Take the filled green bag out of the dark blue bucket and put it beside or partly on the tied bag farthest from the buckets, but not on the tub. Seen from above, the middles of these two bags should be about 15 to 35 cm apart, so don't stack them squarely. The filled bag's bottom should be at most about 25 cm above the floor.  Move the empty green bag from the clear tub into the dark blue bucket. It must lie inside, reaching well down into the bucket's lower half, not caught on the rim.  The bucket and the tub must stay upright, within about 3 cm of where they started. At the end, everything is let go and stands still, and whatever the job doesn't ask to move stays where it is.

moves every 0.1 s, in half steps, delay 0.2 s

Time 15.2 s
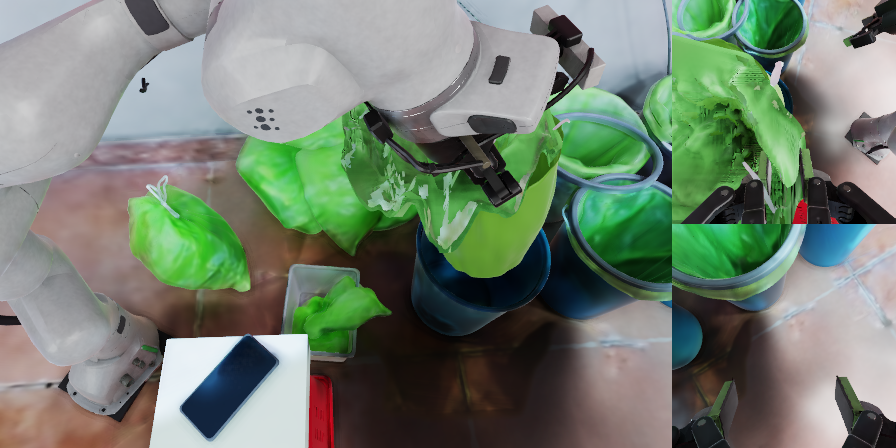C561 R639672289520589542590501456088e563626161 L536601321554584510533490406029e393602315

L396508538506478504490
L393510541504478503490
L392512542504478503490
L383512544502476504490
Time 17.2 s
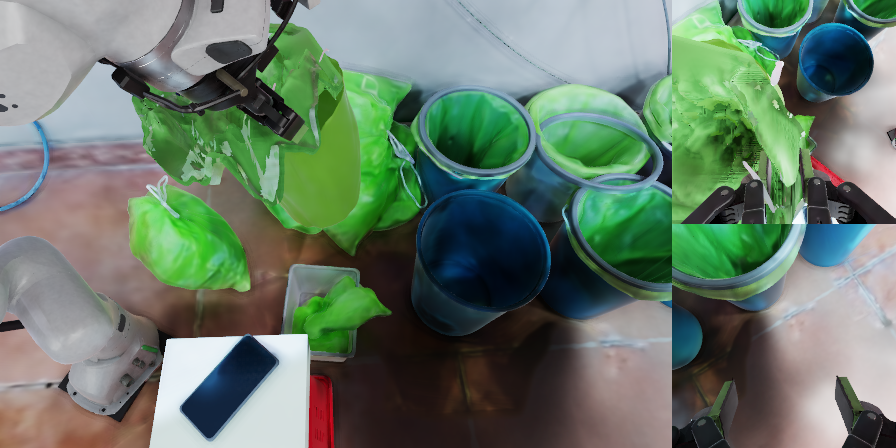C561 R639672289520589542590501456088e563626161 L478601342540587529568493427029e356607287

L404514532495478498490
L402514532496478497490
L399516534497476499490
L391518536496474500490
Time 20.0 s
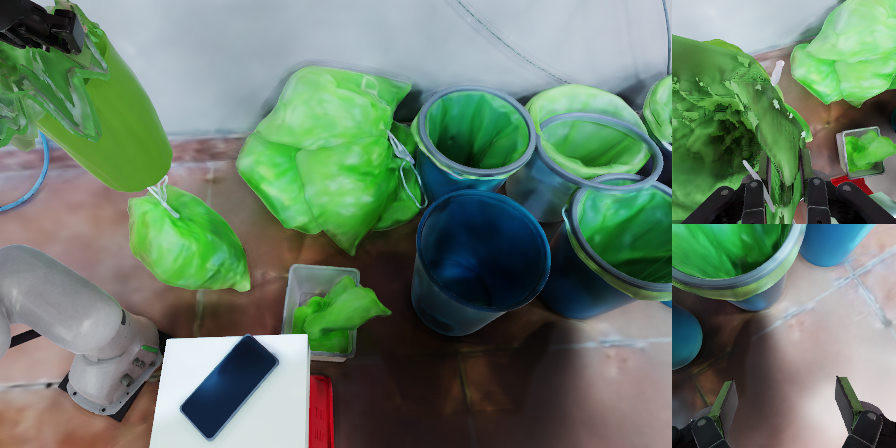C561 R639672289520589542590501456088e563626161 L403607377512592538599493485029e349618270

L417514545495472504490
L419516549495470504490
L419518553495466504490
L409516560495462504490
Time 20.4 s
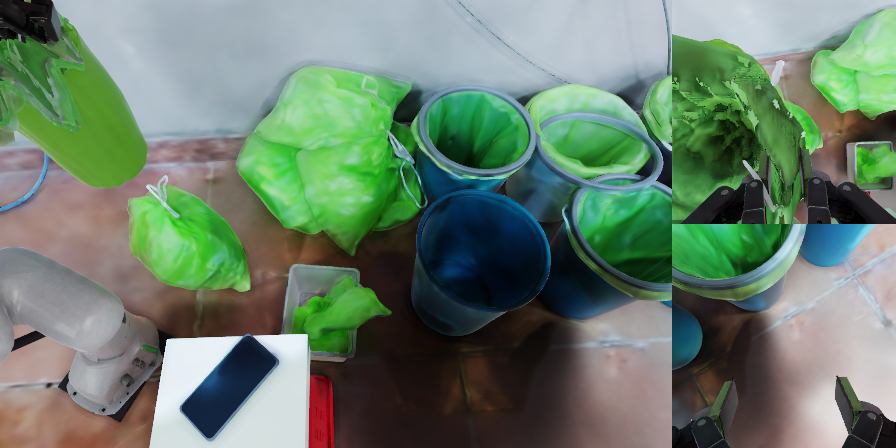C561 R639672289520589542590501456088e563626161 L392608383506592538600495496029e351617270

L428512549497468504490
L431524550497468504490
L432536551498466505490
L431544550498466505490
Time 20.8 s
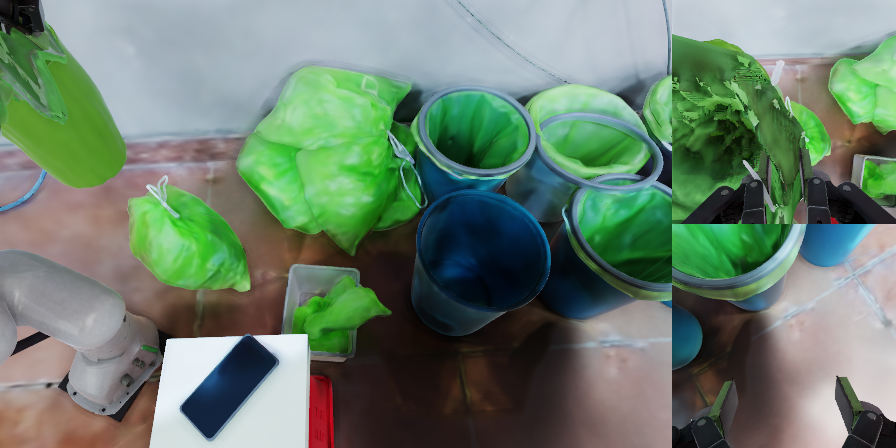C561 R639672289520589542590501456088e563626161 L382611389500593536599497510029e354615272

L439566543500472504490
L449584536499480503490
L456598528501486502490
L464582518501488502490
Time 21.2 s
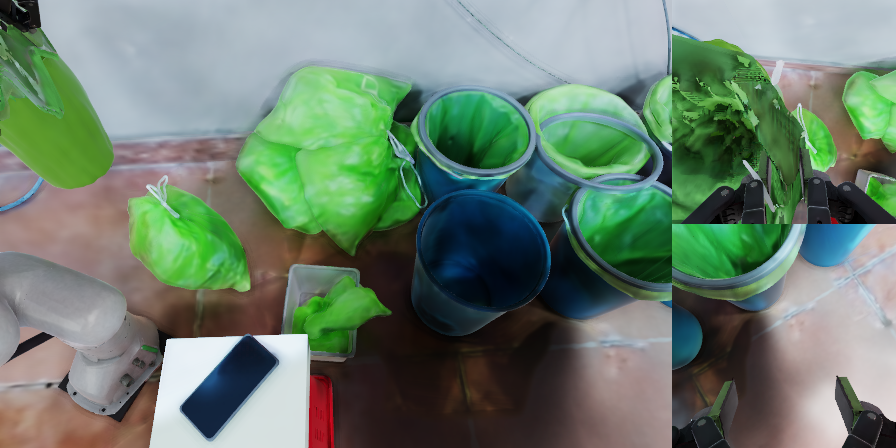C561 R639672289520589542590501456088e563626161 L376617396494594534598498521029e356614273

L472586507503490501490
L479590497505490502490
L479600495505490502490
L479586490507492501490
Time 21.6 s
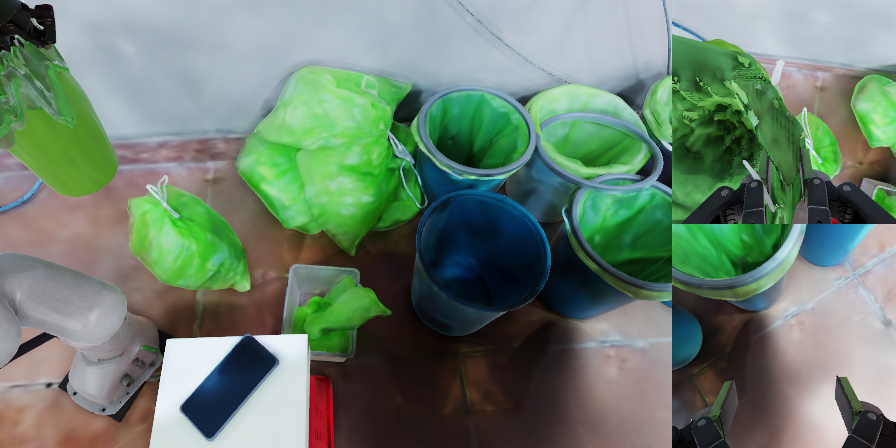C561 R639672289520589542590501456088e563626161 L374630400493595531597499524029e357615271

L479590490507492501490
L479592490507492501490
L480602492505490502490
L482584491505492502490
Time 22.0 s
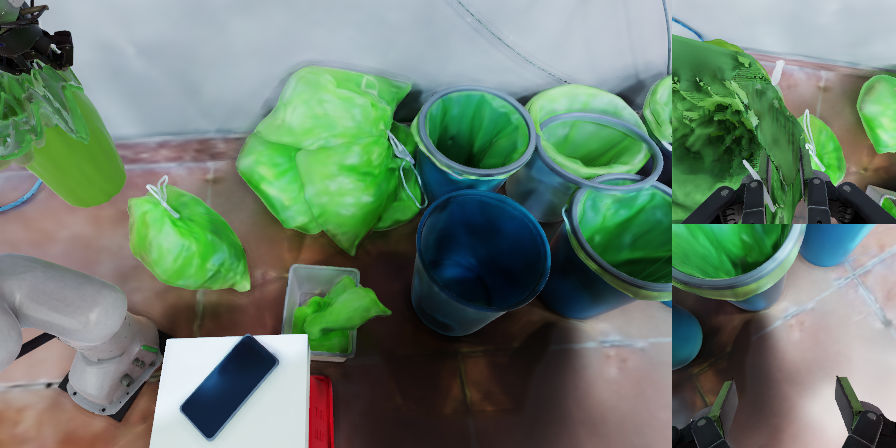C561 R639672289520589542590501456088e563626161 L374642400492595532597499525029e356617268

L483588493505492502490
L483590493507492501490
L484598495507492501490
L483582493507492501490
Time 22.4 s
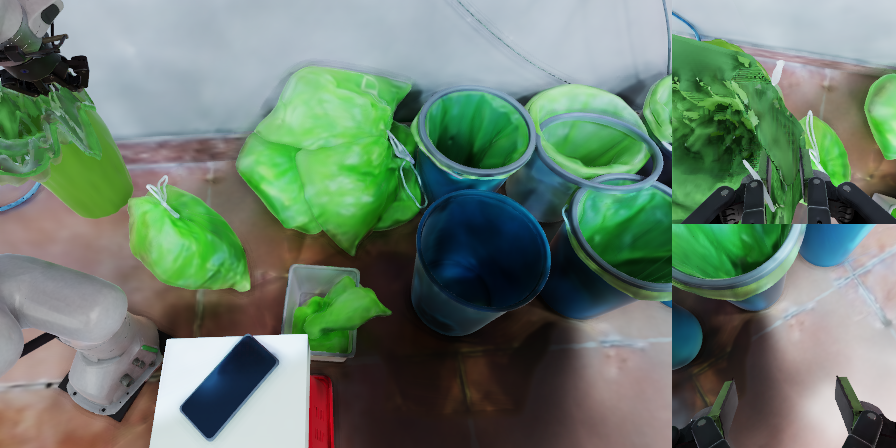C561 R639672289520589542590501456088e563626161 L374655401491595531596500527029e356619265

L484586490507492501490
L485582492507492501490
L485580492507492501490
L485570492505494502490
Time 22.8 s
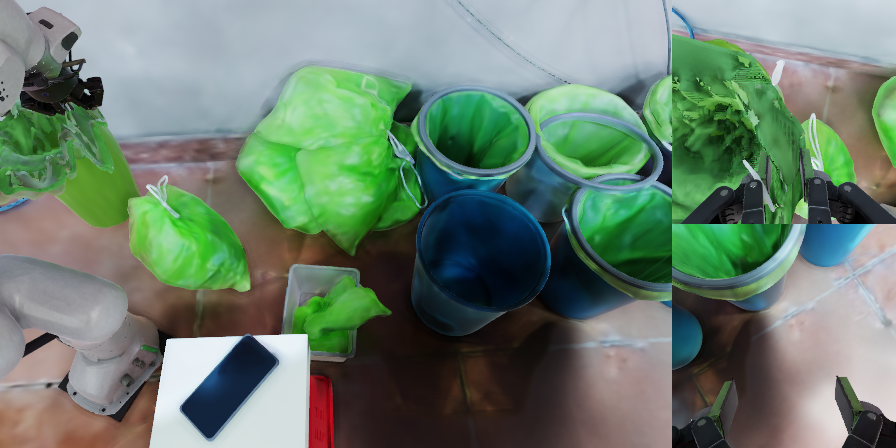C561 R639672289520589542590501456088e563626161 L374665401491595531596500528030e357620264

L485560492505494502490
L485548492506494499490
L485540492506494499490
L485534492506494499490
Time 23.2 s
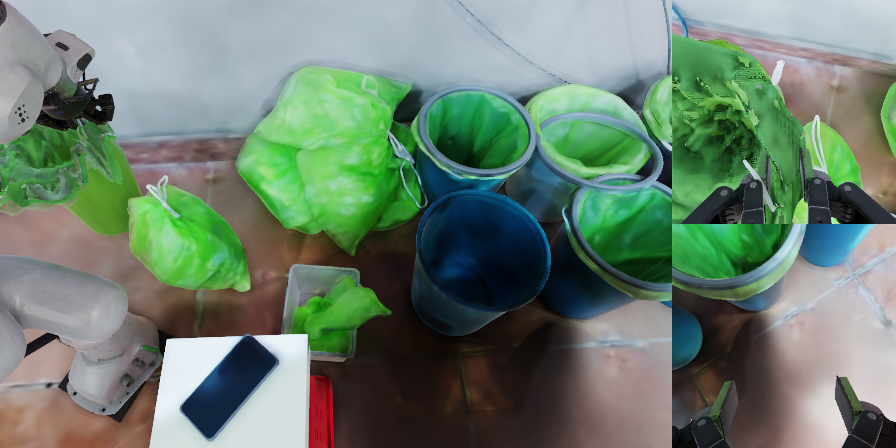C561 R639672289520589542590501456088e563626161 L374674401490595530596501529030e357621263

L485528492507496501490
L485526492507496501490
L487524491507496501490
L487524491507496501490
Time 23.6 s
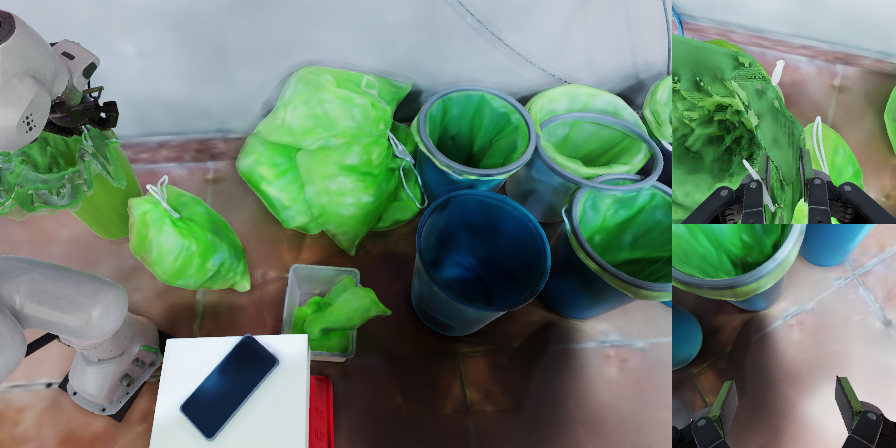C561 R639672289520589542590501456088e563626161 L374679401490595530596501529030e357621263

L487524491507496501490
L487518491506496499490
L487512491506494499490
L487508491506494499490
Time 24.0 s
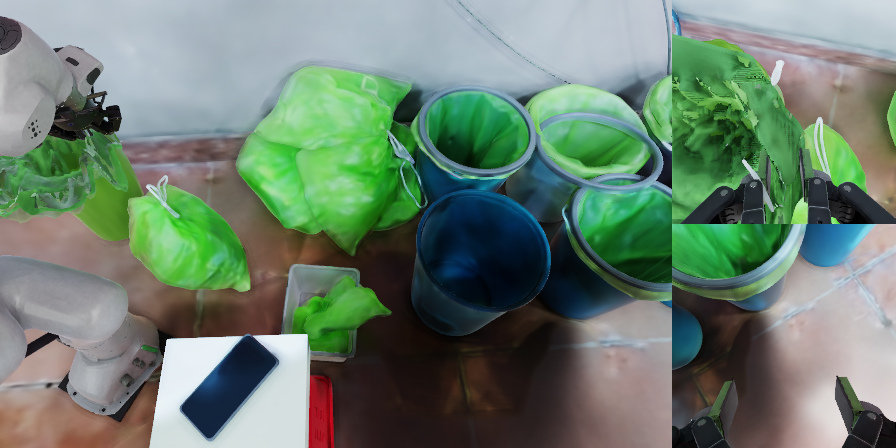C561 R639672289520589542590501456088e563626161 L374681401490595531596501529030e357621263

L487508491506496499490
L487508491506496499535
L487508491506496499535
L488508490504496500535
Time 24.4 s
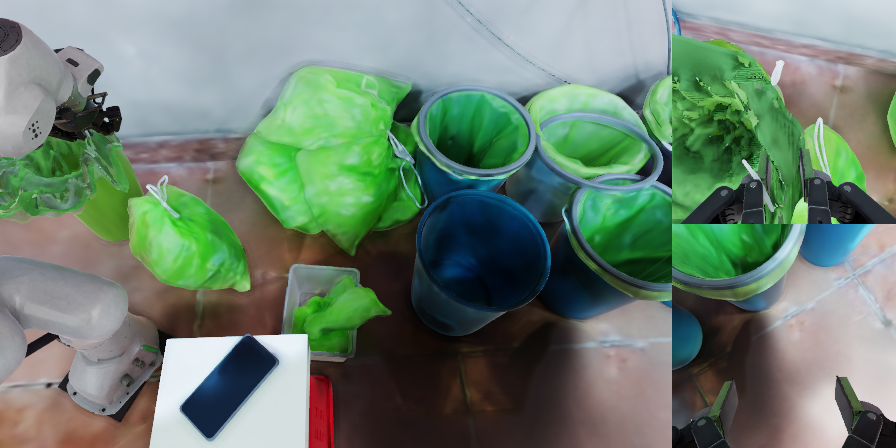C561 R639672289520589542590501456088e563626161 L374681401490595531595501530030e357621262

L496506491504498500528
L499502494503500501516
hold
hold
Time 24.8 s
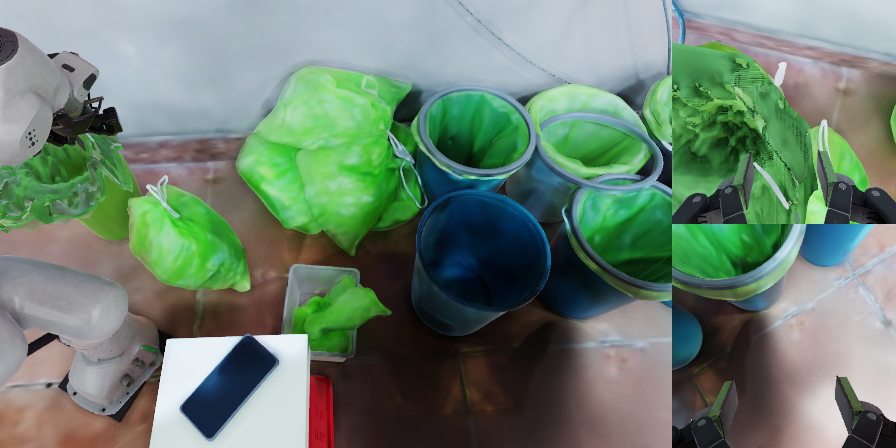C561 R639672289520589542590501456088e563626161 L372682400489594533595500532065e356623260

L504498503
L504500505
L504500505
L504500503
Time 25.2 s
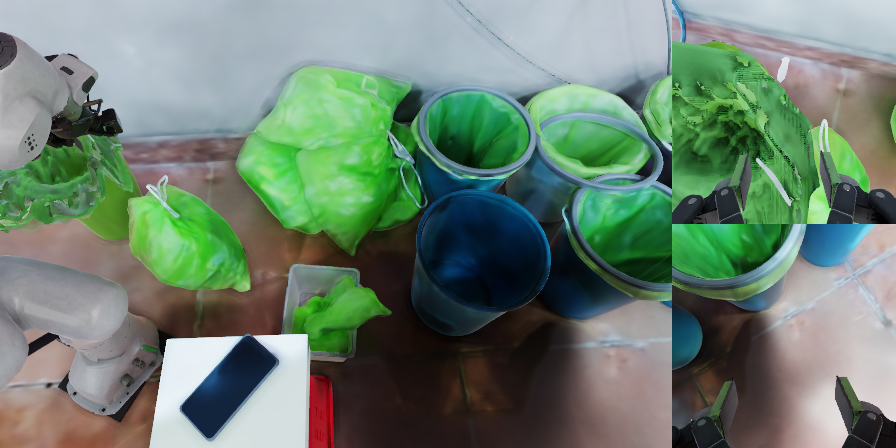C561 R639672289520589542590501456088e563626161 L372682400489594534595500531065e356624259

L502500504
L500500504
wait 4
L499498503
hold
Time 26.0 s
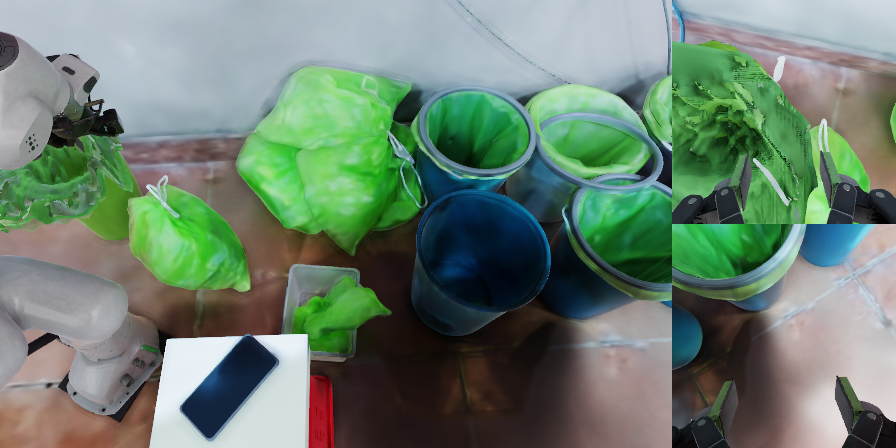C561 R639672289520589542590501456088e563626161 L372682400489594533595500531065e356624260

hold
hold
hold
hold
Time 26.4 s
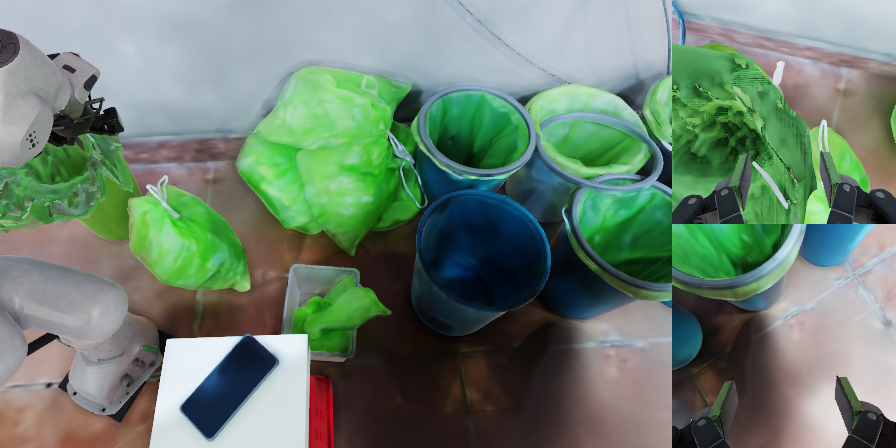C561 R639672289520589542590501456088e563626161 L372682400489594533595500531065e356623261

L501468497
L502436499
L501394497
L505364497
L537372480495510498500
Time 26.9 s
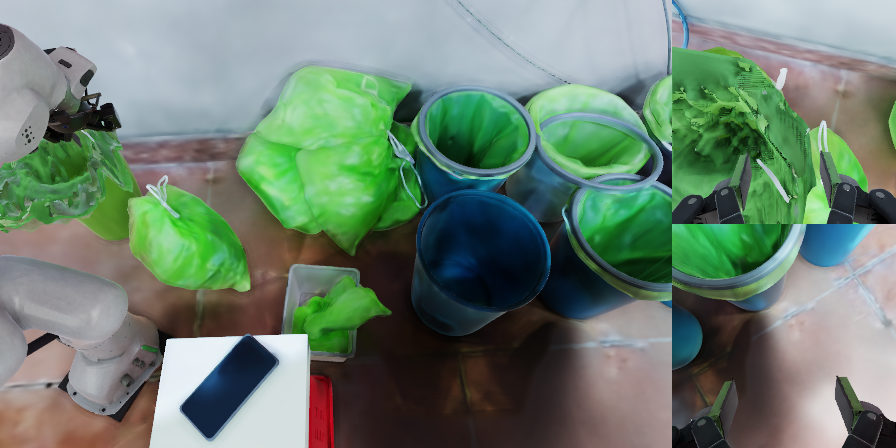C561 R639672289520589542590501456088e563626161 L371673401488593534595500532065e355623261

L568392462490520498500
L593440450487528497506
L604476444487532497506
L603502443487534497505
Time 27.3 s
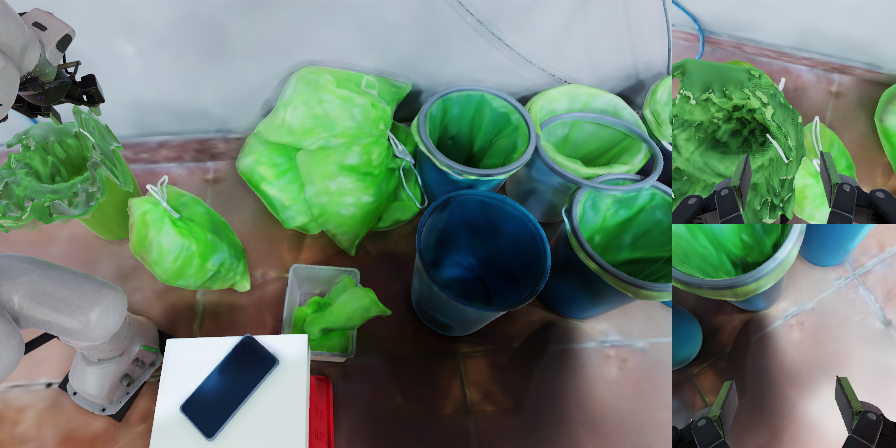C561 R639672289520589542590501456088e563626161 L378657396489594533596502527068e353623262

L576510456490526498500
L574510450492526497500
L578510446492528497500
L589512436491532495500
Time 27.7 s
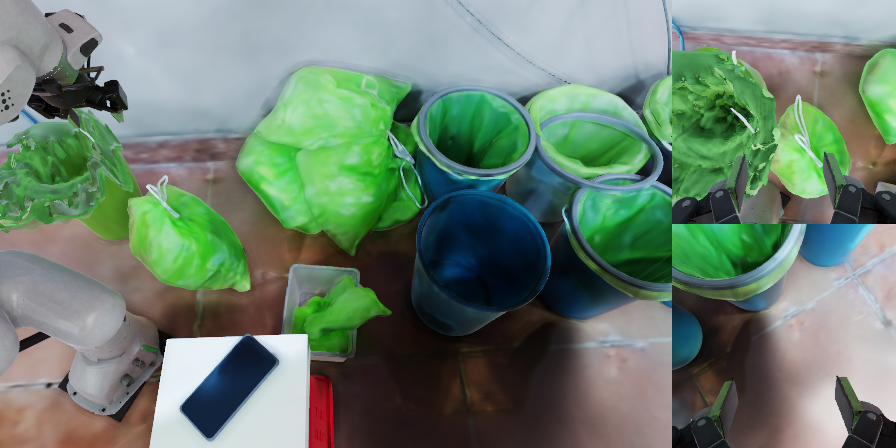C561 R639672289520589542590501456088e563626161 L387657392491595531598504517071e351623263

L569508446494526496500
L570508443494526496507
L573508440494528496507
L585510432491530495506
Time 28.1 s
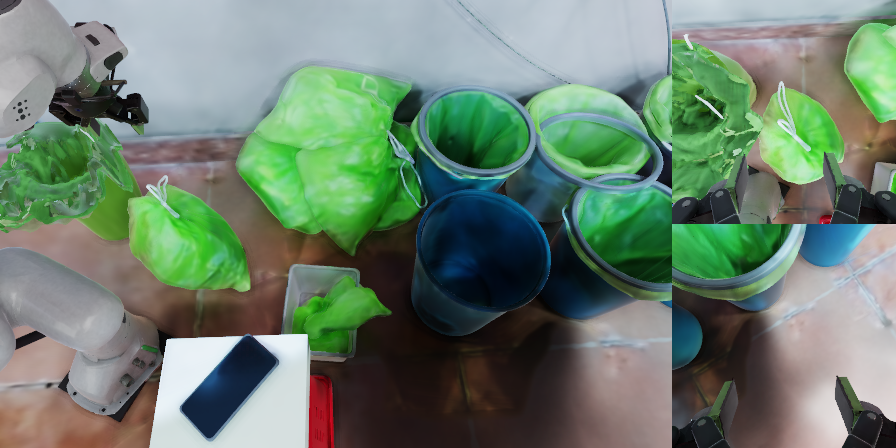C561 R639672289520589542590501456088e563626161 L399659386494596528600505505074e348623264

L566508443494524496500
L567508440494526496500
L570508439491528495500
L583508433489530496500
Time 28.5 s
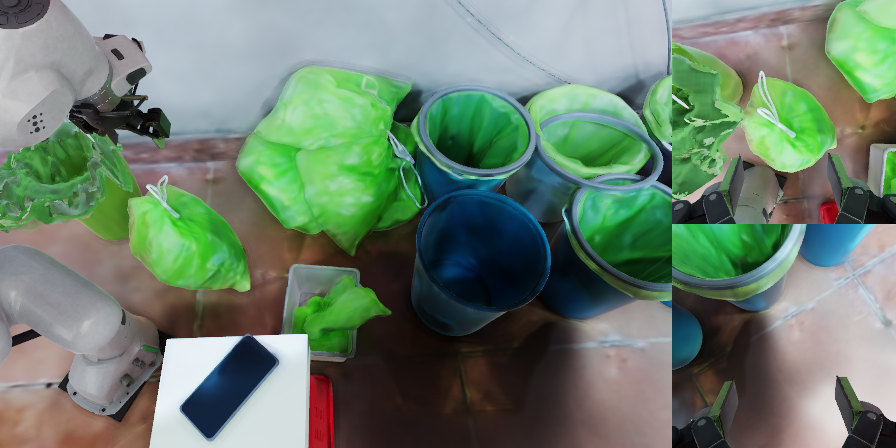C561 R639672289520589542590501456088e563626161 L408659381496596527600505496077e346623265

L565506446492524497500
L567510447492526497507
L574516446490528498507
L586520440487530497507
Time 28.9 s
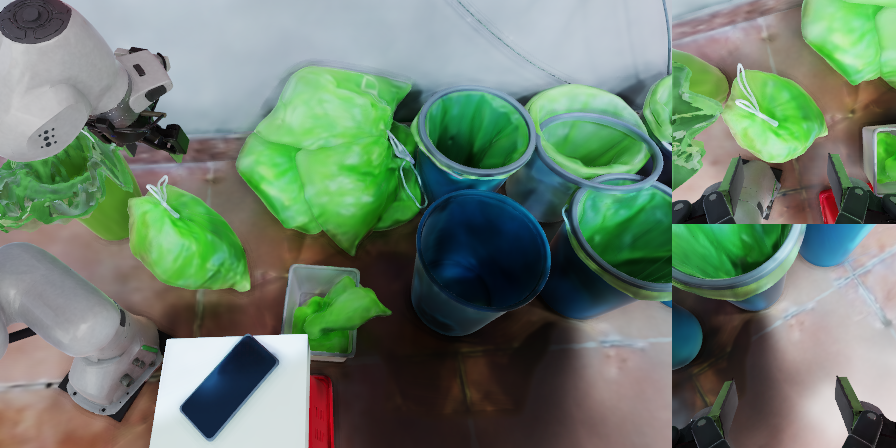C561 R639672289520589542590501456088e563626161 L418660373499597525599505484081e344623267

L568518453488524499500
L571522454488526499500
L575526454487528497500
L587532446487532497500
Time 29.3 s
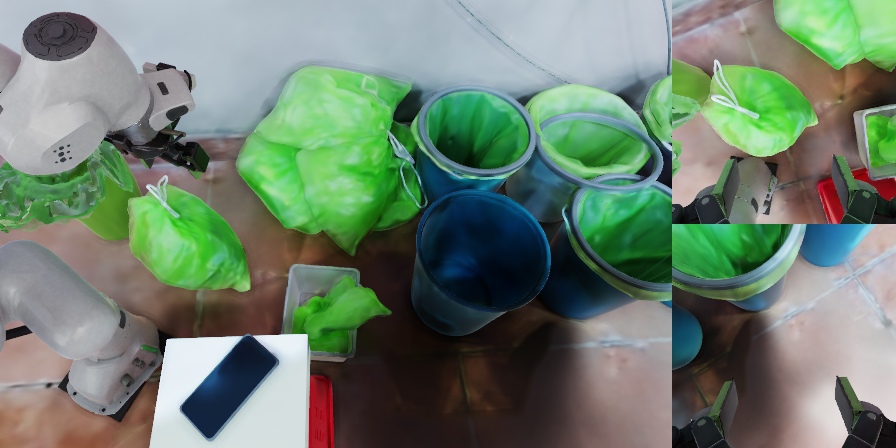C561 R639672289520589542590501456088e563626161 L427663367501598522596505473084e343621270

L592540443487536497500
L592546443487538497500
L589550445486538498500
L585556447486538498500
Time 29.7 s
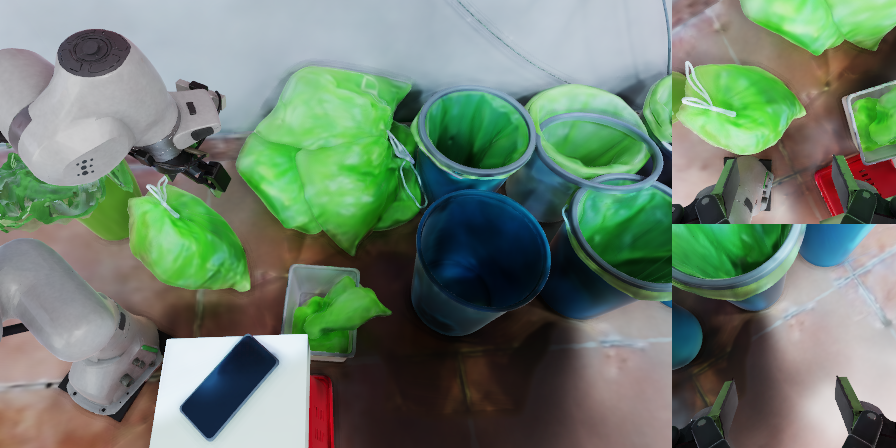C561 R639672289520589542590501456088e563626161 L438667360503598518591505459084e343618274

L582562449486538498500
L582568449486538498500
L578572450486536498500
L575574449486536498500
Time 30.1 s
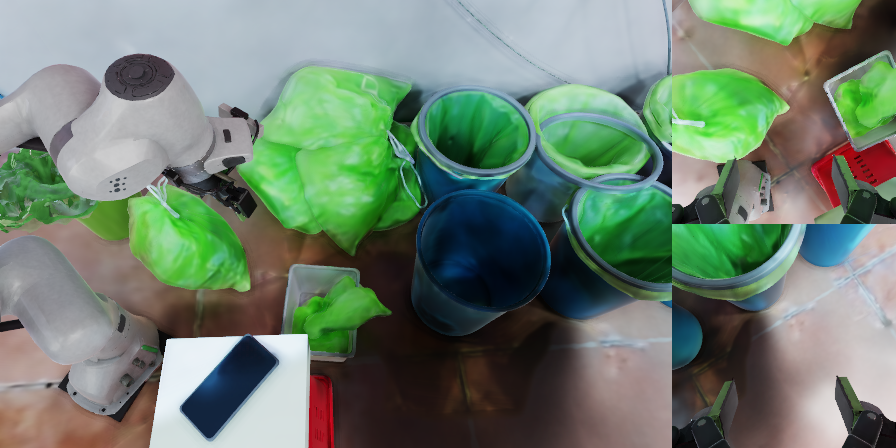C561 R639672289520589542590501456088e563626161 L448674354504599513584504445084e345614280

L574576450486536498500
L552556461487528497500
L552556461487526497500
L554558460487528497500
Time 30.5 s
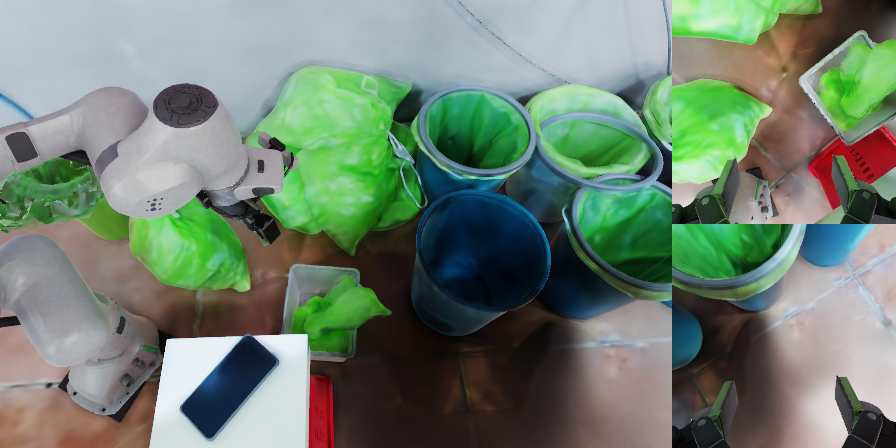C561 R639672289520589542590501456088e563626161 L458683348505600509574502432084e349609286

L564564453487532495500
L550552462487526497500
L552556461487526497500
L554558460486528498500
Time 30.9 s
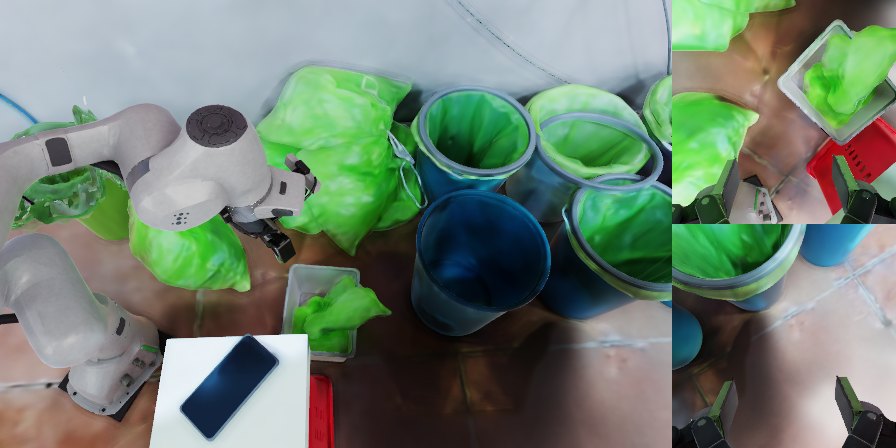C561 R639672289520589542590501456088e563626161 L466691343505600505563501423084e355605292

L565562455486532498500
L551548464487524497500
L557548461486524498500
L558548460486526498500
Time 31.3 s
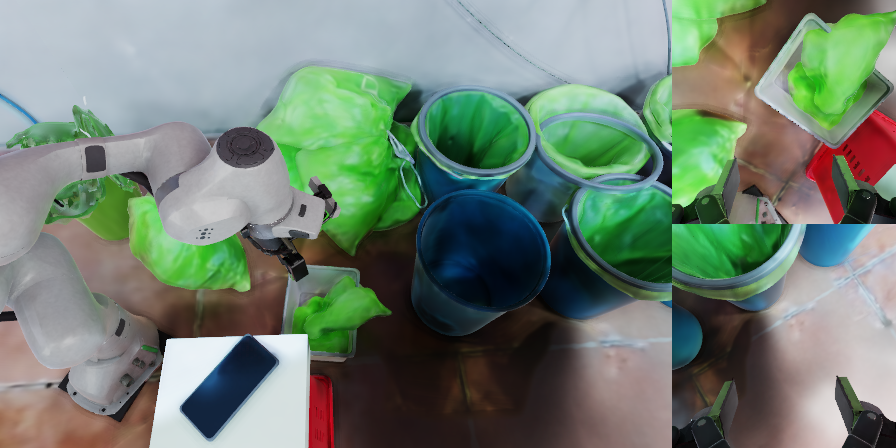C561 R639672289520589542590501456088e563626161 L472698339504600502554499416084e360603297

L560550459485528496500
L551542464486522498500
L545538469486518498500
L540530473487516497500
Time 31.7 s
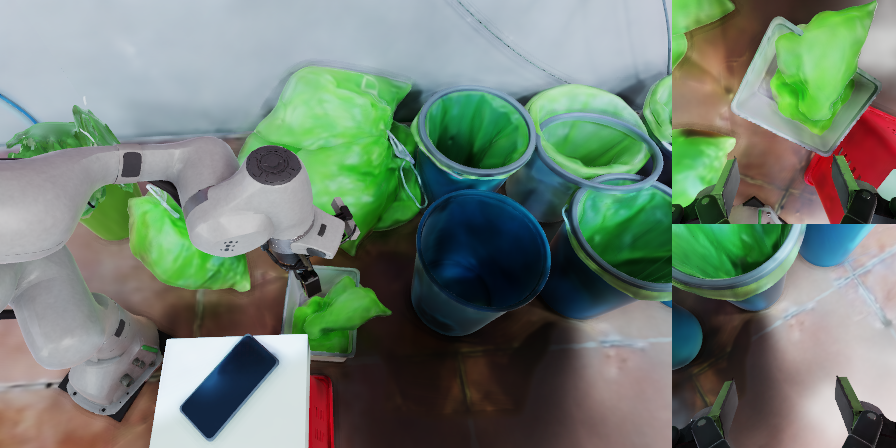C561 R639672289520589542590501456088e563626161 L480706334503600497543496410084e369601303

L537526475489516496500
L533522477489514496500
L527518478491512495500
L521514483491510495500
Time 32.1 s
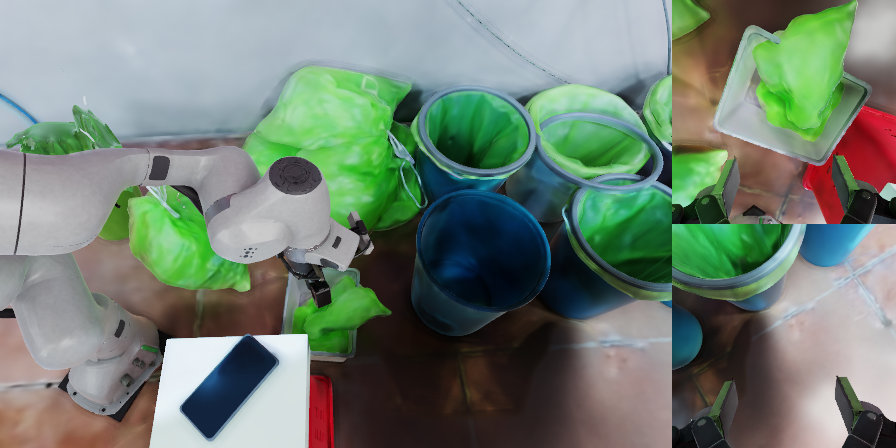C561 R639672289520589542590501456088e563626161 L485710331502600495537494407084e375600306

L518512487492508497500
L516510488492508497500
L518512487492508497500
L520512486494508496500
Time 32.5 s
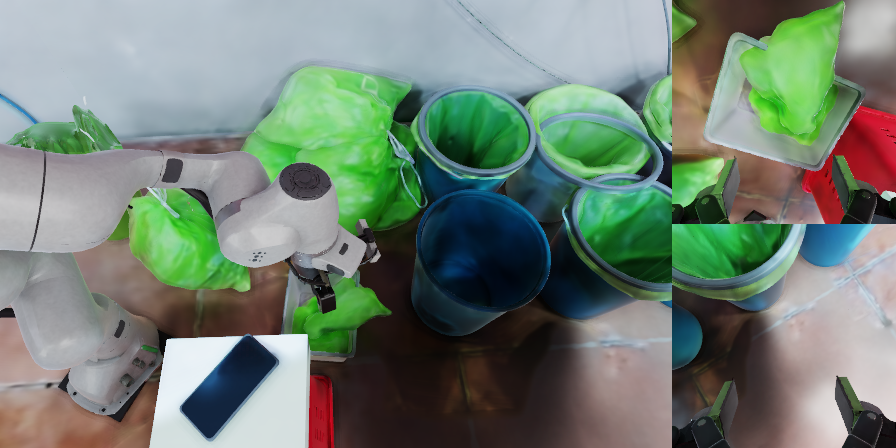C561 R639672289520589542590501456088e563626161 L486712330502600493534493406084e378600308

L516510488494508496500
L511506490494506496500
L508504494494504496500
L505502496496502495500
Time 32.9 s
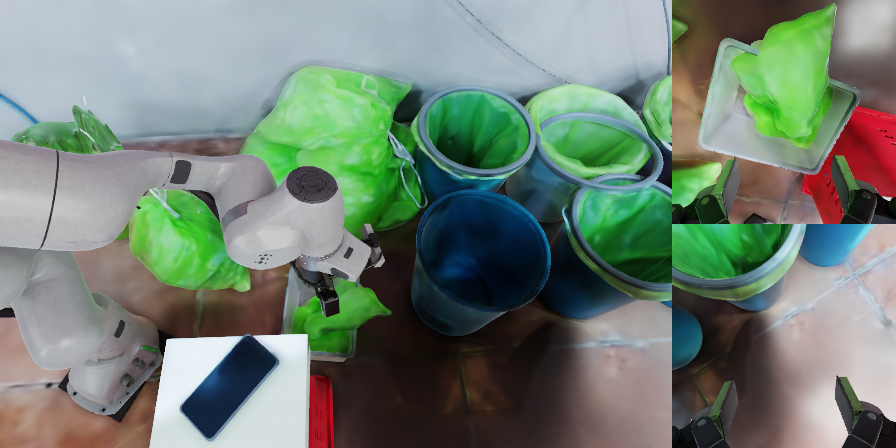C561 R639672289520589542590501456088e563626161 L488713329501600492532492405084e379600309

L505500496496502495500
L505500496496502495500
L503500496496502495500
hold
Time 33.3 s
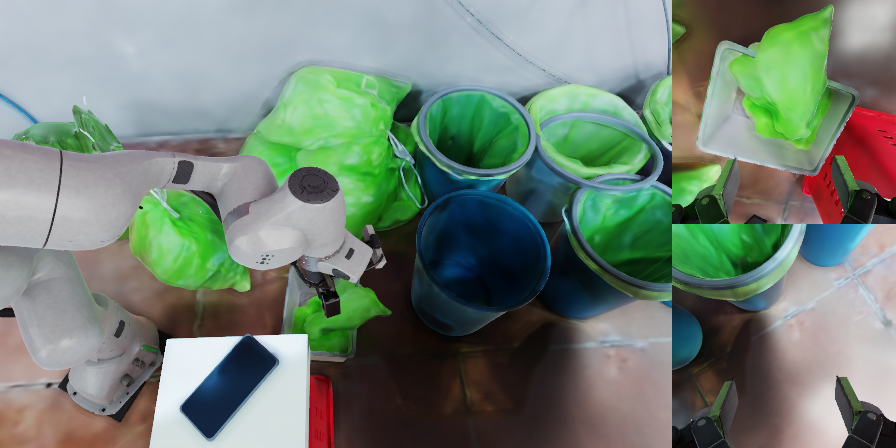C561 R639672289520589542590501456088e563626161 L489713328502600491531491405084e380600310

hold
L495502503
L495502503
L495502503
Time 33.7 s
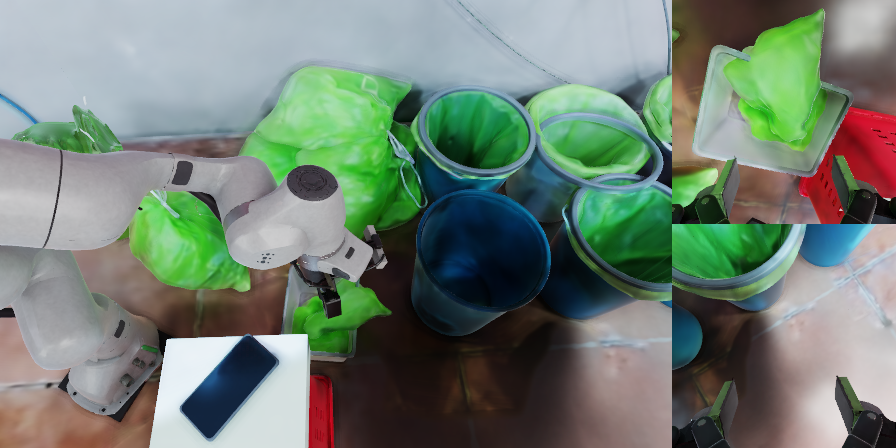C561 R639672289520589542590501456088e563626161 L489713328504599490530489405084e380600310

L496500500
hold
hold
L498496501
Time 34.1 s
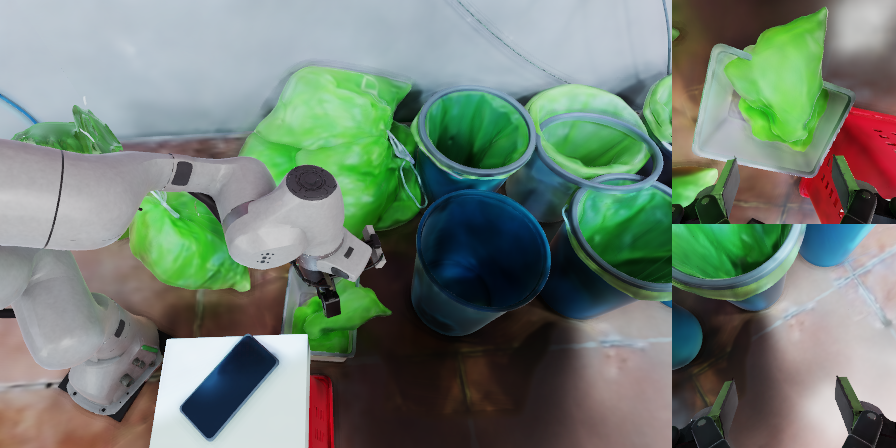C561 R639672289520589542590501456088e563626161 L489713328503599490530489405084e380600310

L498496501
L494526496491498509500
L489554492484496517500
L485584487475494526500
L488604486470494530500
L497594486472496529500
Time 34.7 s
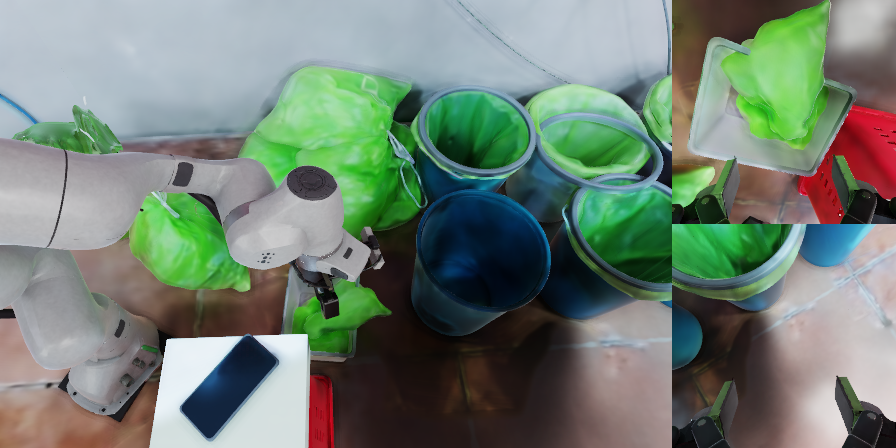C561 R639672289520589542590501456088e563626161 L487717327500599486533487406084e383600312

L504592485470496530500
L507590483467494532500
L509568487472496525500
L507566488482496518500
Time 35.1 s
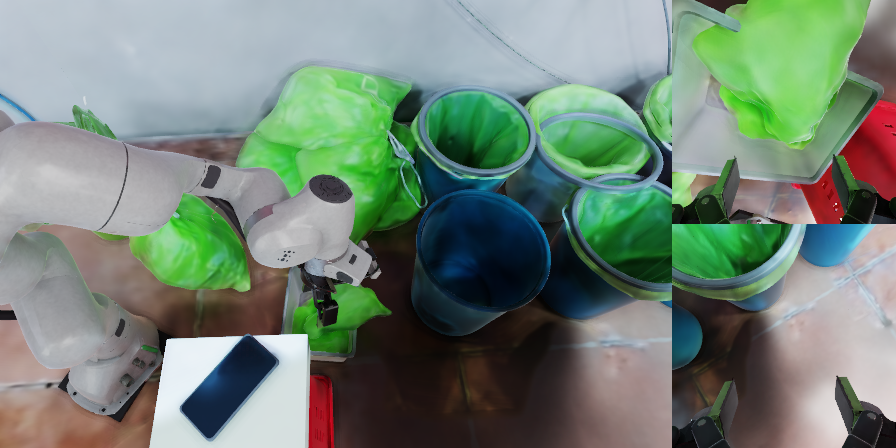C561 R639672289520589542590501456088e563626161 L484732325486595472538479410084e395603321

L505564487489498510500
L500560482495500507500
L498560479
L496556478
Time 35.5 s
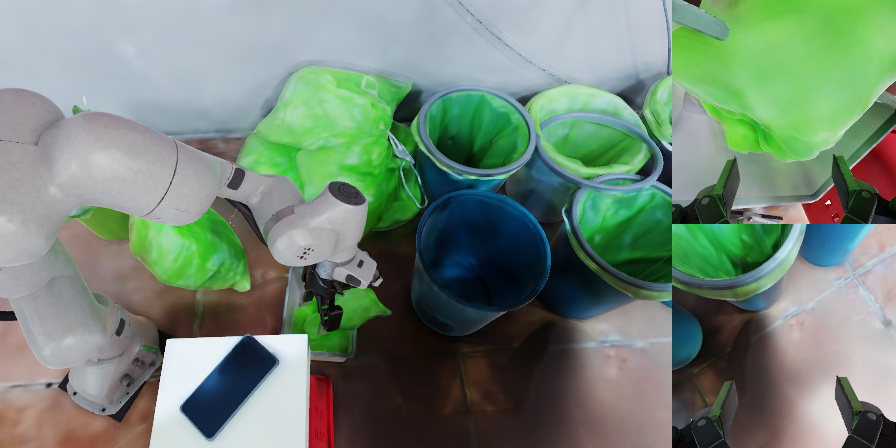C561 R639672289520589542590501456088e563626161 L483740323482592467540476412084e402605326

L496552478
L497538484
L499526489
L501518493
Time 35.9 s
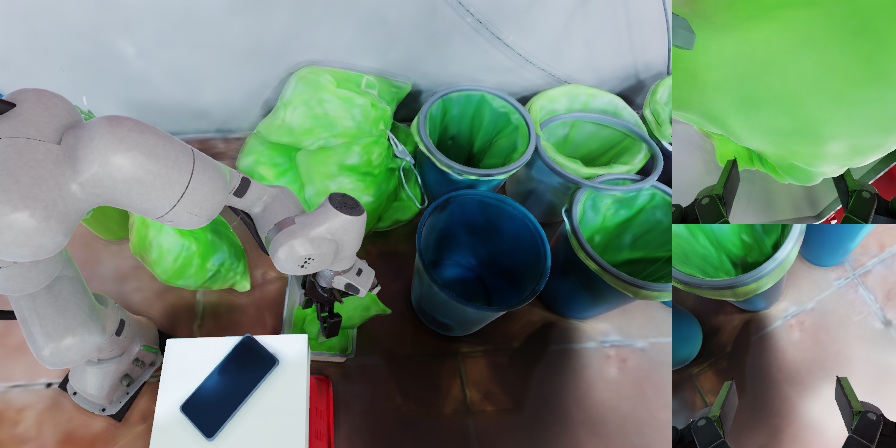C561 R639672289520589542590501456088e563626161 L483746321481592466540476412084e405607328

L501514493
L501514493499500503460
L502512495499500503460
L503510496499500503460
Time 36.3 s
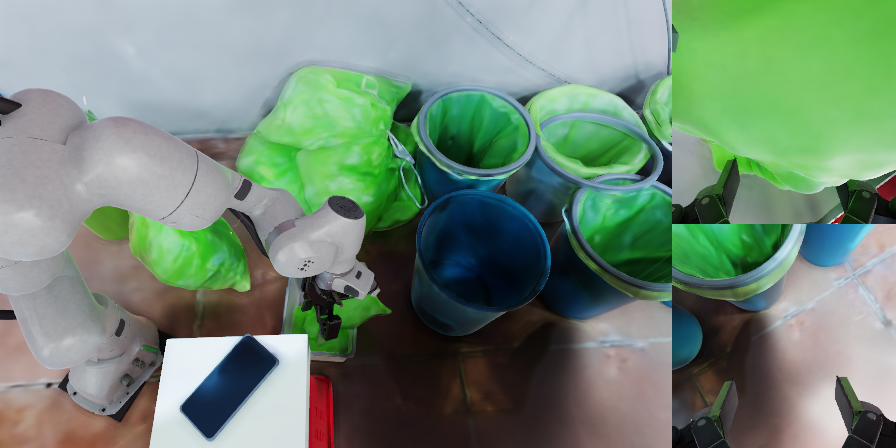C561 R639672289520589542590501456088e563626161 L483747320481592466540475412076e406607328

L503508501501500502460
L503508501501498502460
L503508501501498502460
L503506501501498502460
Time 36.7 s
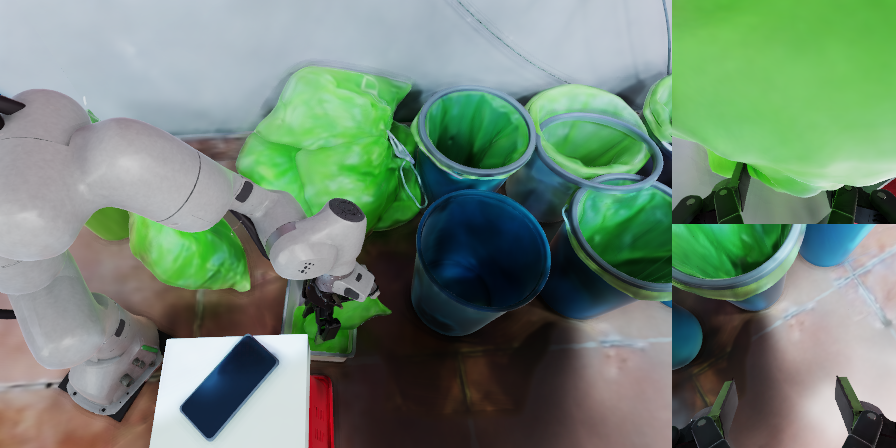C561 R639672289520589542590501456088e563626161 L483747320481592466540476412066e407608329

L503506501
L501504502
L501504502
hold
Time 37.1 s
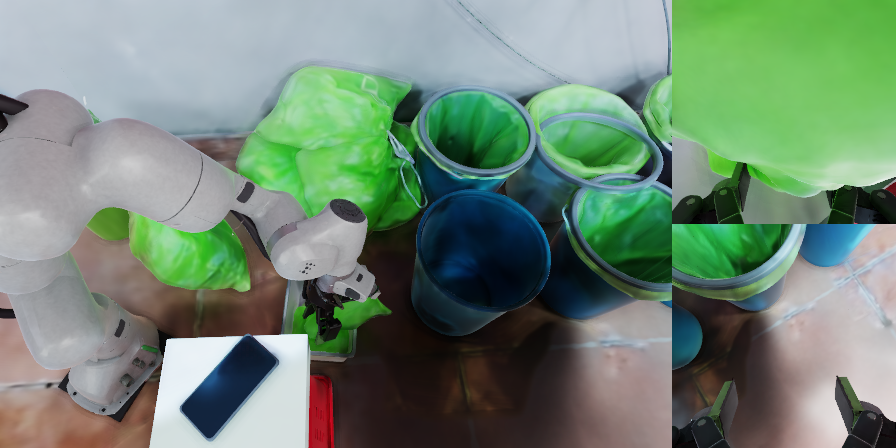C561 R639672289520589542590501456088e563626161 L483748320480592466541476412066e407608329

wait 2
L499470503
L499440503
L499408503
L495378503
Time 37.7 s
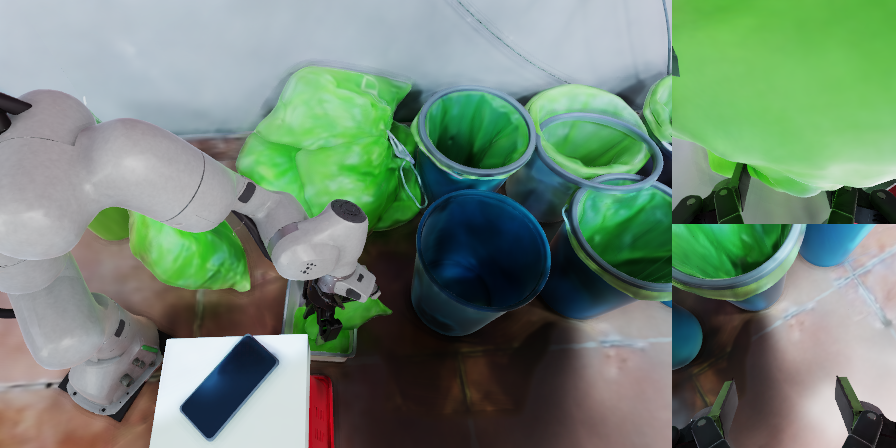C561 R639672289520589542590501456088e563626161 L483748320480592465541476412066e407608328

L492354502
L487344502503500496490
L485332501505494491490
L484326499506490486490
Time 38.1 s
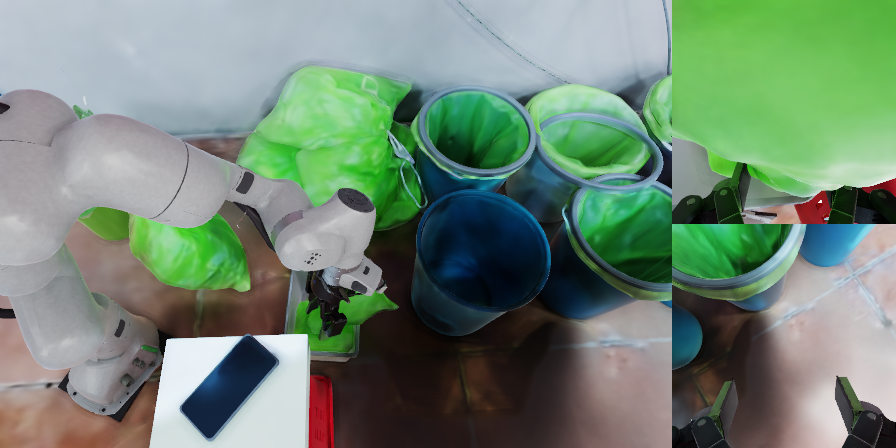C561 R639672289520589542590501456088e563626161 L486732320480592467540477411066e400604324

L491324500508486480490
L499322503509486478490
L512328505510484475490
L524334508512482474490
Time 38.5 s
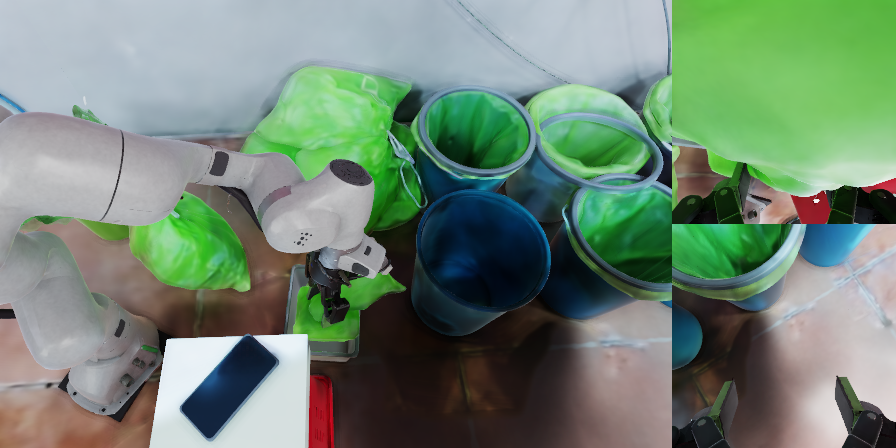C561 R639672289520589542590501456088e563626161 L488710322490595471543478412066e388601316

L537342511512482474490
L543346510510482475490
L544352512508482476490
L542356513509484478490
